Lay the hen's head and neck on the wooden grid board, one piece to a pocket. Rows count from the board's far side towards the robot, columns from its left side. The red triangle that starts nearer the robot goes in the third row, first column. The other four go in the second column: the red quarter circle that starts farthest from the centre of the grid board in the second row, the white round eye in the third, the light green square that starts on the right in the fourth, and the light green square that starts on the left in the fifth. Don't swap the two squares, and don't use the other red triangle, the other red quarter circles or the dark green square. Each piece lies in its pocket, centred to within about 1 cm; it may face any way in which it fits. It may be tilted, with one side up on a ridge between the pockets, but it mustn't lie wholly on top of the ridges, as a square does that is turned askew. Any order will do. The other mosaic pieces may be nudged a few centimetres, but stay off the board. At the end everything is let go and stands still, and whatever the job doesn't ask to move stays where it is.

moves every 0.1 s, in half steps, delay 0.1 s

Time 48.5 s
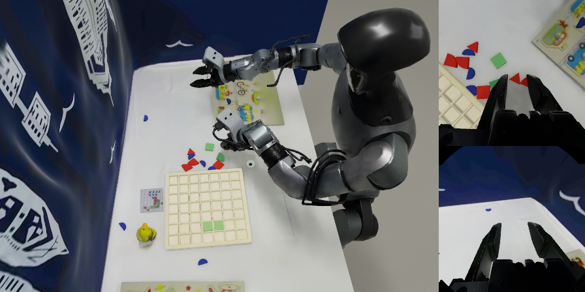C556 R477687443410538519518493598045e564664441 L504713392458582539567499574032e545670341

L494508501500490502500
L494508501500488500500
L492508500500488500500
L492508500500488500500
L494506499500492502500
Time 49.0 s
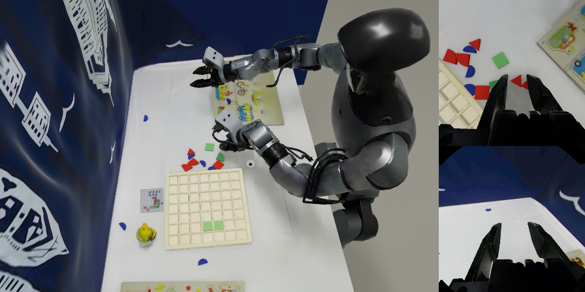C556 R477687443410538519518493598045e564664441 L503715392455582536560499580032e546671343

L498506500
L498508502
L500510502
L500510502
L502504502
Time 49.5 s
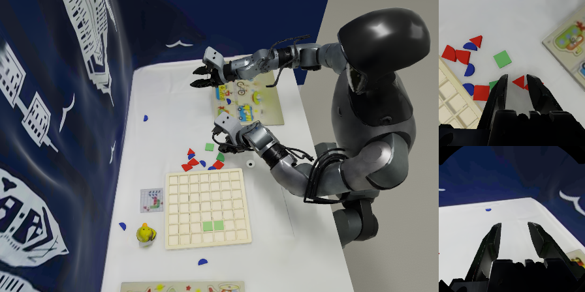C556 R477687443410538519518493598045e564664441 L503717392454582534559499581032e547672343

hold
hold
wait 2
L504500499
L509500498
L509500496
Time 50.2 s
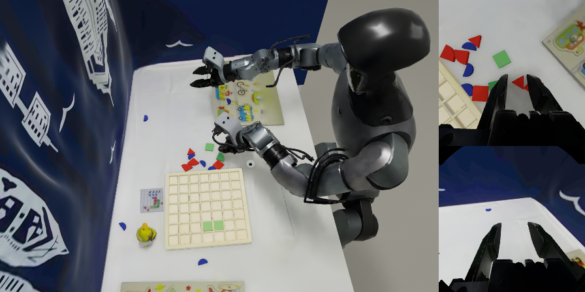C556 R477687443410538519518493598045e564664441 L503717392454581535559499581032e547672343

L506498493
L506498491
L506498493
L503498497
hold
